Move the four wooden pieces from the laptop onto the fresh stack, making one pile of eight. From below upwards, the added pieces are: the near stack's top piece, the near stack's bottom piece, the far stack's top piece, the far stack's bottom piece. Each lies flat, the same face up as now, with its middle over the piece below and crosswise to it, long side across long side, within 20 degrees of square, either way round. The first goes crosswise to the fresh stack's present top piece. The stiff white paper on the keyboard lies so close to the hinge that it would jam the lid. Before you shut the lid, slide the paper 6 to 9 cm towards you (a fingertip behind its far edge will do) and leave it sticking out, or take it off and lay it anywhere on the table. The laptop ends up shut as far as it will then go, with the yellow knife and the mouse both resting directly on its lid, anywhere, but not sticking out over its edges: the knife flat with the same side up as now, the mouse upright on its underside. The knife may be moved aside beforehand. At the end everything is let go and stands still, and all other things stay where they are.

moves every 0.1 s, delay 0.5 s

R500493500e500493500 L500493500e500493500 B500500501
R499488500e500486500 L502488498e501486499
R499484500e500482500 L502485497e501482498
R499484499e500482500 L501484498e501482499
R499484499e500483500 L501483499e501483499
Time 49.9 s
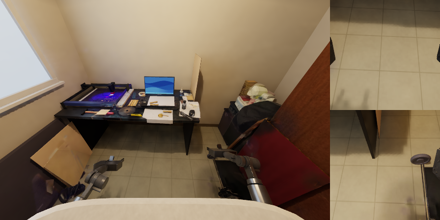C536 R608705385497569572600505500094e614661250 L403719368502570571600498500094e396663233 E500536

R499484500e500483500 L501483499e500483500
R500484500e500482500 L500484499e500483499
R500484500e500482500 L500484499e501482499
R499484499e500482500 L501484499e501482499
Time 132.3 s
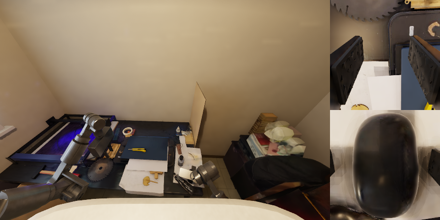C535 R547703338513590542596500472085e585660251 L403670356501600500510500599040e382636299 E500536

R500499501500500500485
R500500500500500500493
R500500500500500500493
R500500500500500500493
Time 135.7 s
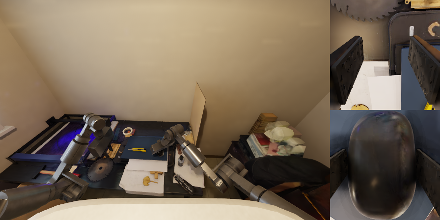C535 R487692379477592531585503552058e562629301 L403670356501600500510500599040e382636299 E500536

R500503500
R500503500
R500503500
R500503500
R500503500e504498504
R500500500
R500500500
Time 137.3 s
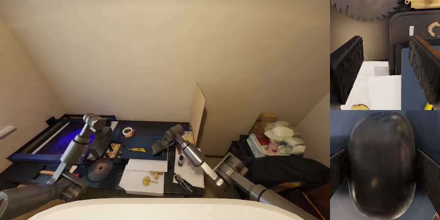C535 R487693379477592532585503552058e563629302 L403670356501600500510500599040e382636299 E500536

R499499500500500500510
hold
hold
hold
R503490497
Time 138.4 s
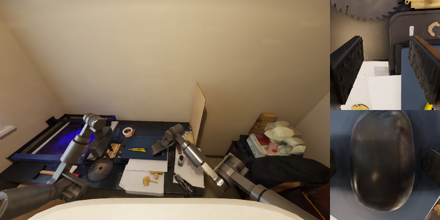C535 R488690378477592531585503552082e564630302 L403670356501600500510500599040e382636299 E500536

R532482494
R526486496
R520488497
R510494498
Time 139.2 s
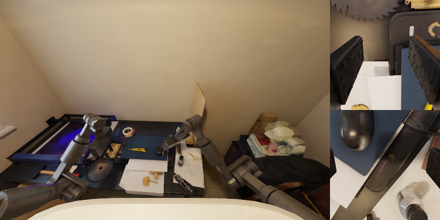C535 R509666370477592532585503552082e579634304 L403670356501600500510500599040e382636299 E500536

hold
hold
hold
hold
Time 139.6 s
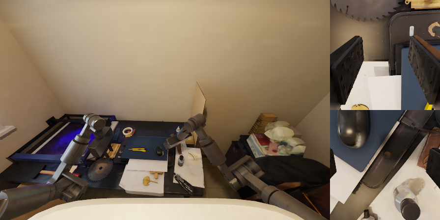C535 R511665370477592532585503552082e580634304 L403670356501600500510500599040e382636299 E500536

hold
hold
hold
hold
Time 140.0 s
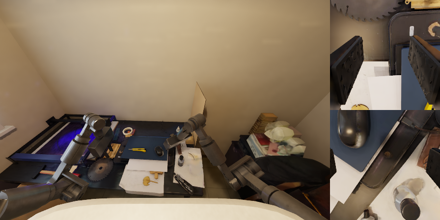C535 R511665370477592532585503552082e580634304 L403670356501600500510500599040e382636299 E500536

hold
hold
hold
hold
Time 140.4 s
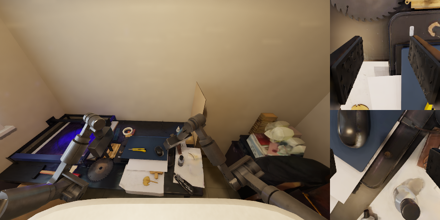C535 R511665370477592532585503552082e580634304 L403670356501600500510500599040e382636299 E500536

done
